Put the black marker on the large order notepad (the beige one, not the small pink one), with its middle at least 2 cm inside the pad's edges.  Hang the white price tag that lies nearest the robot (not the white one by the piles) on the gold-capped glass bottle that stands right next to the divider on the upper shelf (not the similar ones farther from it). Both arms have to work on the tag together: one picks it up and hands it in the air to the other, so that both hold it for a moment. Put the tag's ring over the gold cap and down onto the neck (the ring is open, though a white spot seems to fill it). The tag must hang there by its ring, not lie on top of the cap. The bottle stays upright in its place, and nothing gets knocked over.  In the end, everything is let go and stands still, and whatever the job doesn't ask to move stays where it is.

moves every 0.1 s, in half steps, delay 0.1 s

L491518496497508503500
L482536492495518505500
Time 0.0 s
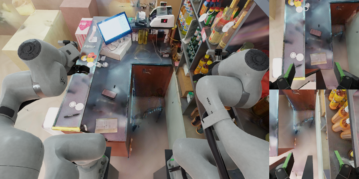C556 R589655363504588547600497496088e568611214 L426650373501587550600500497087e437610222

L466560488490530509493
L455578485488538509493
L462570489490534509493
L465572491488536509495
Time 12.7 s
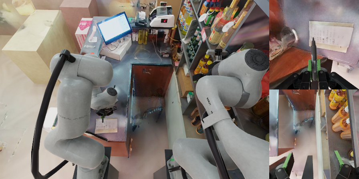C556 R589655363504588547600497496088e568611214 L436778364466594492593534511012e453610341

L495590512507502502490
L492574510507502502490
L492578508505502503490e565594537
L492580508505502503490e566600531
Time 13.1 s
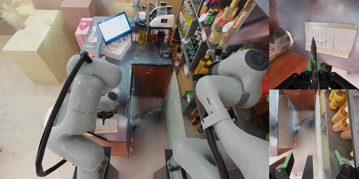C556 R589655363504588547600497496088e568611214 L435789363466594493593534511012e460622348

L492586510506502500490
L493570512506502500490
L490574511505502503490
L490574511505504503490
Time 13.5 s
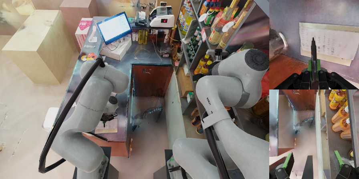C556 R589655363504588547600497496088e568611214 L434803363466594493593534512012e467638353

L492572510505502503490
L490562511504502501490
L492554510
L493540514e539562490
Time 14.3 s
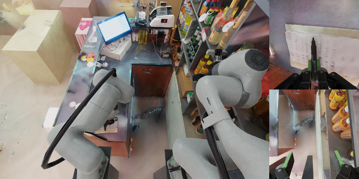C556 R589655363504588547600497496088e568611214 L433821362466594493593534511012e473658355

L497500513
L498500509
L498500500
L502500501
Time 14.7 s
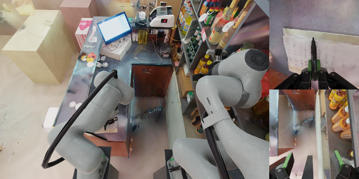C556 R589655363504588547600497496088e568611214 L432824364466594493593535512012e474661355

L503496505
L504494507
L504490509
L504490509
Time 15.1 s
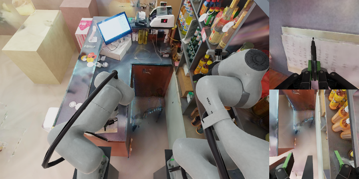C556 R589655363504588547600497496088e568611214 L432825363466594493593535512012e474662355

L504490509
L504490509
L504490509
L500490506
L495492503
L494492500
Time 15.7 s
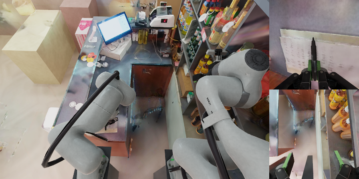C556 R589655363504588547600497496088e568611214 L433824365466594495593534510012e476662354

L493494496
L494496493
L496496493
L500496492
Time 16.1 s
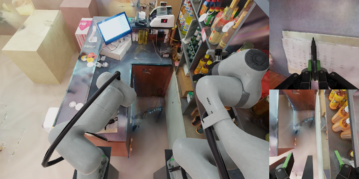C556 R589655363504588547600497496088e568611214 L432824365465594495593535510012e477662354

L500498494
L501498498
hold
hold
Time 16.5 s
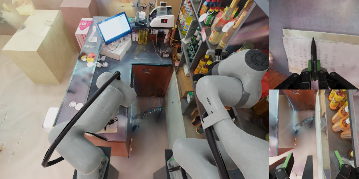C556 R589655363504588547600497496088e568611214 L432824364466594495593535511012e477662354

hold
hold
hold
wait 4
L502498500500500500517e507500496
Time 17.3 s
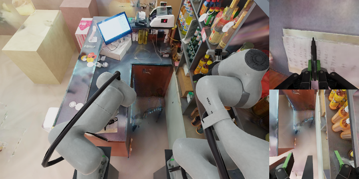C556 R589655363504588547600497496088e568611214 L432824364466594495593535511012e477662354

L502498500500500500517e507500496
L503498497500502500517
L502496493498504500508
L501496496
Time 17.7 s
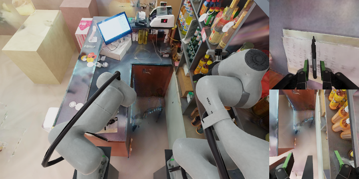C556 R589655363504588547600497496088e568611214 L432824364466594495593535513029e477662354

L502496500
L502496501
L502494501
L502496501
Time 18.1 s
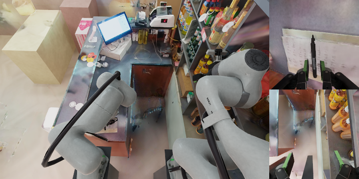C556 R589655363504588547600497496088e568611214 L432824364466594495593535511029e477662354

hold
hold
L496500501
L494500501
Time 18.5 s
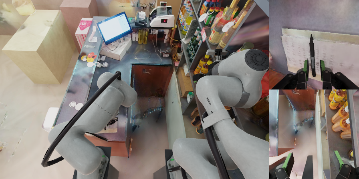C556 R589655363504588547600497496088e568611214 L433824364466594495593535511029e478661353

L494500501
L494500501
L494500501
L494500501
L496500501
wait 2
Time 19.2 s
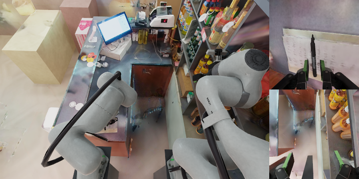C556 R589655363504588547600497496088e568611214 L432823364465594495593535511029e477660353

hold
L500474500
L500446500
L505400503501494498500
L512360505503490495500
L518330506502482491500
L522314505501478489500
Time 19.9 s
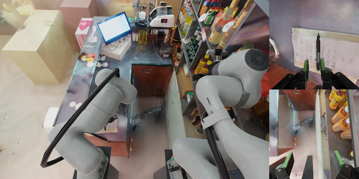C556 R589655363504588547600497496088e568611214 L433811365466594495592535516029e474647352

L517356502499482490500
L517358504500480485500
L518356506502478485500e369332441
L521346509502476485500e365332415
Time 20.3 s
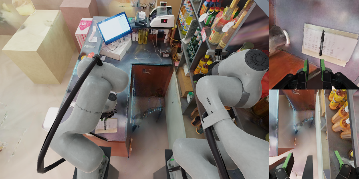C556 R589655363504588547600497496088e568611214 L435790365470595492591531526029e462622347

L522330515504472484500
L523318517506470484500
L515360517507480488500
L509360518508480490500
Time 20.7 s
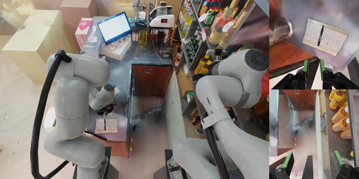C556 R589655363504588547600497496088e568611214 L439768366477597489589526539029e447602334

L495360522510472489500
L489348528509464487500
L451352535513458486500
L417362540517454487500
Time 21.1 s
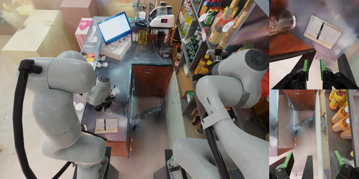C556 R589655363504588547600497496088e568611214 L438750366484598486582521553029e439590315

L396400537518456491500
L389438535517460494500
L389468535515464494500
L416484534511472495500
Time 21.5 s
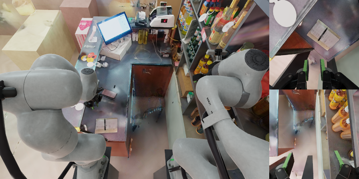C556 R589655363504588547600497496088e568611214 L426740367491599489572515568029e435585302

L415494538512476497500
L411500546514476498500
L397506549514474498500
L407508547512478499500
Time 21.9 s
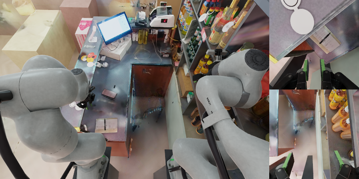C556 R589655363504588547600497496088e568611214 L416739367495599490563511577029e432585301

L399514549510478499500
L394518552511476501500
L381520558511474501500
L393520556509478502500
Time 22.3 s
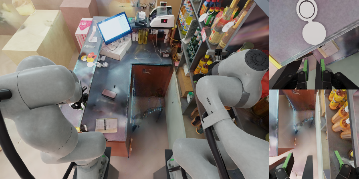C556 R589655363504588547600497496088e568611214 L406740367498600493554507584029e430585303

L390522555507478502500
L394520554507480502500
L396520554507480504500
L399518551507482504500
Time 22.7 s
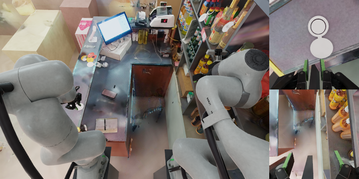C556 R589655363504588547600497496088e568611214 L394743369501600495544504590029e427587308

L407516549507486504500
L425512546507490504500
L431510545505492505500
L437510543505492505500
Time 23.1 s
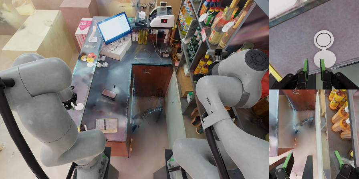C556 R589655363504588547600497496088e568611214 L388744369502600496539503592029e425589311

L437510543505492505500
L437510543505492505500
L436510541505494505500
L436510541505494505500
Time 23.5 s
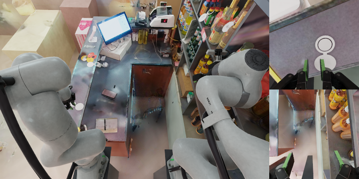C556 R589655363504588547600497496088e568611214 L385745370502600497535502593029e423589312

L438510541505494505500
L444508541505494505500
L450508540505496505500
L454506539505498505500
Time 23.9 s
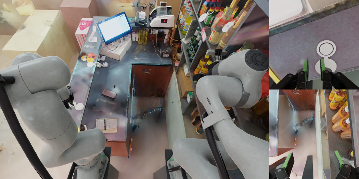C556 R589655363504588547600497496088e568611214 L383745370503600497534502594029e423590313

L456506538503498505500
L459506540503498505500
L459506540503498505500
L462506537503498505500
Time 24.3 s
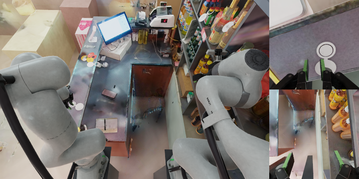C556 R589655363504588547600497496088e568611214 L381745372502600498533502594029e422591314

L472506528
L484504519
L494500510
L501496504
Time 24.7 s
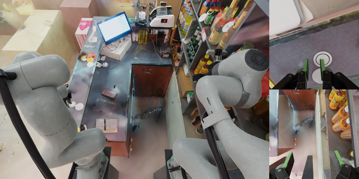C556 R589655363504588547600497496088e568611214 L377747375501600498533501595029e420592317

L504492499
L503492497
L503492495
L503492495
L503492495
L503492495
L503492495
L503492495
L503492495
L503494495
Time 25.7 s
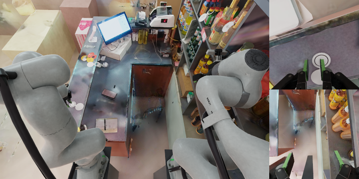C556 R589655363504588547600497496088e568611214 L377746376500600499533501594029e420592318

L504496493
L504498493
L502500493
hold
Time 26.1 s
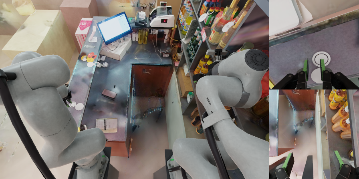C556 R589655363504588547600497496088e568611214 L377746375501600499533501595029e421592317

hold
hold
hold
L498506500
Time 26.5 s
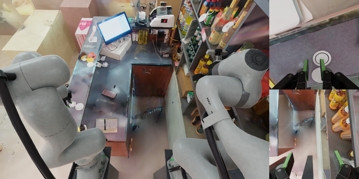C556 R589655363504588547600497496088e568611214 L378746375501600499533501594029e421592317

L500512500
L500514500
L502520500
L502524501
L500526502
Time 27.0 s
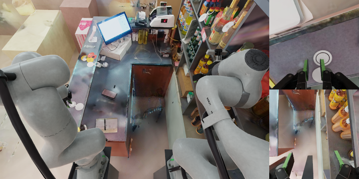C556 R589655363504588547600497496088e568611214 L378746374501600499533501595029e421592317

L501530504
L500536506
L500536508
L499538511
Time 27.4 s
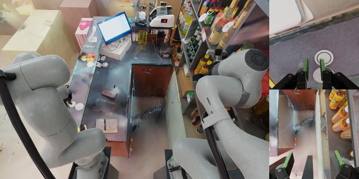C556 R589655363504588547600497496088e568611214 L378747373500600499533501595029e420592317

L499538511
L499536511
L499536513
L499536513
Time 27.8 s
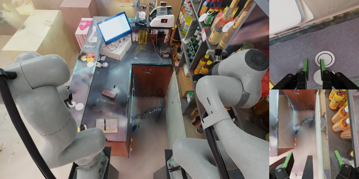C556 R589655363504588547600497496088e568611214 L378749373500600498533502594029e420593318

L499536513
L499536513
L498536515
L498536515
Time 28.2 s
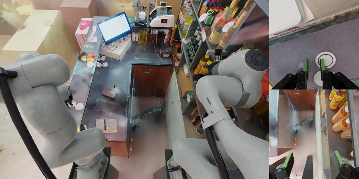C556 R589655363504588547600497496088e568611214 L378750373500600498533502594029e419593319

L498538515
L498538515
L498538515
L498538515
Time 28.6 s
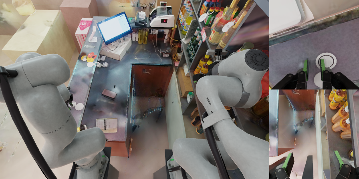C556 R589655363504588547600497496088e568611214 L378751373500600498532502595029e419594320

L496538517
L496538517
L500500500500500500500
hold
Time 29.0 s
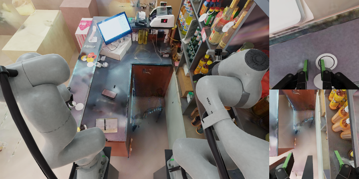C556 R589655363504588547600497496088e568611214 L379752373500600498532502595029e419594321

hold
hold
L505504503500502500495
L505506503500502500495
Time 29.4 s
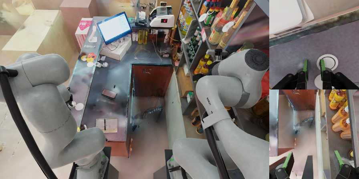C556 R589655363504588547600497496088e568611214 L378752372500600498531502595029e419594321

L505506503500502500488
L502508501500500500493
L502508501500500500487
L502508500500500500494
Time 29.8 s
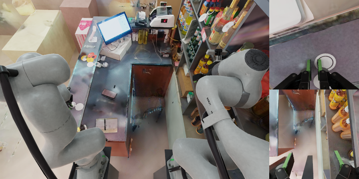C556 R589655363504588547600497496088e568611214 L378752373499600498532502595017e419594321

L502508500500500500488
L502508500500500500494
L502508501500500500490
L502508501500500500492
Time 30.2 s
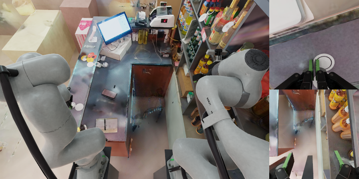C556 R589655363504588547600497496088e568611214 L378752373499600498532502595008e419594321

L500508502500500500492
L500508502500500500492
L500508500
L500508500
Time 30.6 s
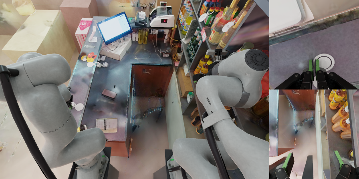C556 R589655363504588547600497496088e568611214 L379752373500600498531502595008e419594321

L500508500
L500508500
L500508500
L500508500
L500508500
L500508500
L500508500
L500508500
L500508500
L500508500
L500508500
R485500508502500500500 L508484506500506500492
R470500514506500500500 L515460511500512500492
R453500525510500499500 L525434516500518498492
R436502531513500501500 L532408521500522498492
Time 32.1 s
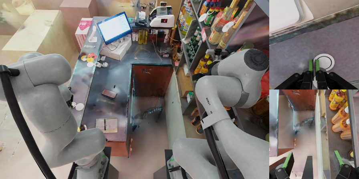C556 R588655364505587548600497496088e568611214 L380752373500600498534502594008e420594320

R427506531513500503500 L534390520501524498492
R426508532513500503500 L539384523502526500492
R426508533513500503500 L545388522502526500492
R424506534513502503500 L551396522500526500492
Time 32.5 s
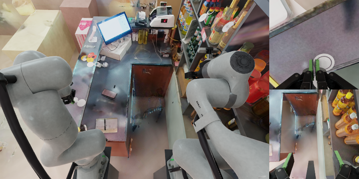C556 R579654369505584554600496497088e569611215 L386740379501600499544500590008e424589313

R442506525509502504500 L538424511499520502492
R443508527509502504500 L541432514499522502492
R441508529511500503500 L546436519499524502492
R432508534514500505500 L555432527499526502492
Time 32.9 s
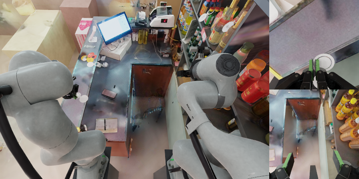C556 R571654373505581558600496496088e569609216 L393731382502600500554499584008e428586304

R444508525509500504500 L541440523499522504492
R442508525509500504500 L539434529499522504492
R439506526511500503500 L539430531499524504492
R430506532514500505500 L545424538499528504492
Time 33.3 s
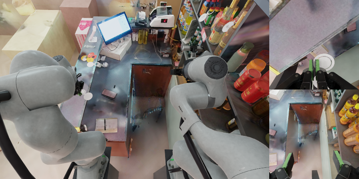C556 R563654377505577564600497497088e569607218 L403724387502600500564499577008e431585300

R444510523509500504500 L531436531499522504492
R442510525509500504500 L533434533498522507492
R441508528509502504500 L536432534498524507492
R432506532512502505500 L545426540498528507492
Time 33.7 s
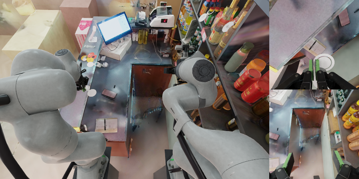C556 R555654381505573568600497497088e567605221 L412718392503600500572498569008e433584298

R446508524509500504500 L531436533500522506492
R445506527509500504500 L531434533500522506492
R446504530509500504500 L533432533500524506493
R437502535511502503500 L541424539498526507492
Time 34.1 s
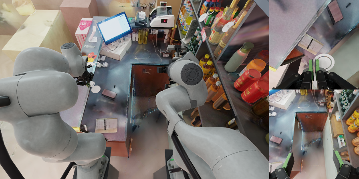C556 R546655384503570572600498498088e565602224 L420712397503600500580498560008e434584297

R452502529509502504500 L529434532498520507492
R453500533509504502500 L532432535500522506492
R451498535509504504500 L532432537500524506492
R442496540511502503500 L541426541500526506492
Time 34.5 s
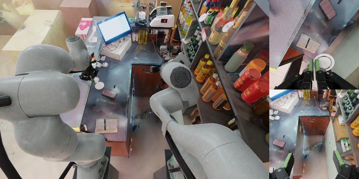C556 R538655387503566575600498497088e561600227 L428705402503600500586498551008e435584297

R453498533509502502500 L529438532498520507492
R451500535509502502500 L532436535498520507492
R448498538511502503500 L533436539498522507492
R440496540513502503500 L541430545500526506493
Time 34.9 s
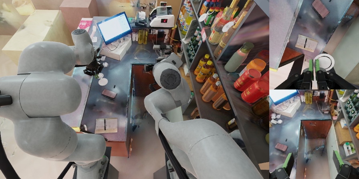C556 R530655391503562579600499497088e555598231 L436698406503600499591498541008e436584297

R455498534509502502500 L526444539500520506492
R453498535509502502500 L529444542498520507492
R450496538511502501500 L532446545498522507492
R440496540513502503500 L543440553498526507493
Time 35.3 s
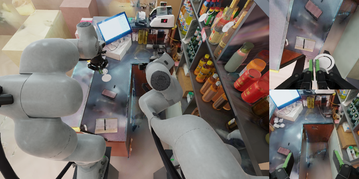C556 R523655395503558581600499497088e549598235 L443692410503600500595497531008e437584297

R453498533511502501500 L529452548498518507493
R453498535511502501500 L532452552498520507493
R449496536511500501500 L533452556498522507493
R442496540513500501500 L540444560498524507492
